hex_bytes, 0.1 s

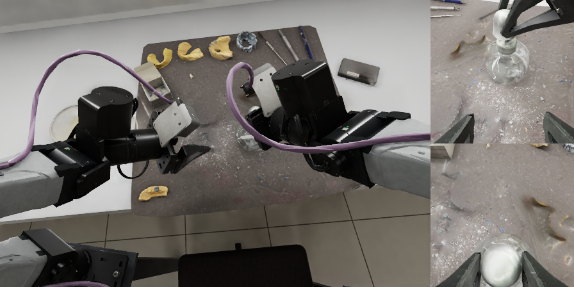R 53 453 269, -39 69 60, 84 0 54, 32. L -68 456 222, 78 52 34, 40 0 -92, 54. Camera 556, -6 91 41, 100 7 0

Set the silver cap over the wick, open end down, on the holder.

7FE7FB7FE800800800B1380080080080080080066B
